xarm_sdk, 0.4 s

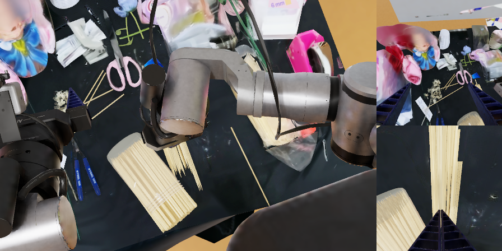R 330 30 28, 0 16 -99, 1 -99 -16, 3. L 437 216 244, 80 -13 -58, -15 -99 3, 103. Camera 155 60 1009, 20 -7 -98, -35 -94 0
right.set_servo_cartesian([330.1, 30.4, 28.2, -170.9, 0.1, 0.7])
right.set_gripper_position(28)
left.set_servo_cartesian([436.9, 216.0, 243.8, 177.2, -54.3, -6.1])
left.set_gripper_position(850)

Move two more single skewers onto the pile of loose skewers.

right.set_servo_cartesian([330.2, 30.0, 28.3, -170.9, 0.1, 0.7])
right.set_gripper_position(151)
